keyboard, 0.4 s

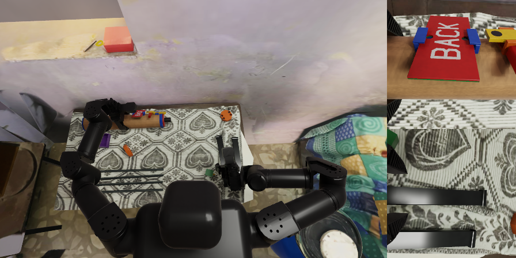R 157 1096 211, -5 90 42, 99 -2 16, 56. L -391 1120 464, 16 99 1, 5 0 -100, 78. Camera 1153, -1 94 35, 100 1 0

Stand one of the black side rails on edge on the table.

R> d3 f5 i1 e2 j1 L> x16
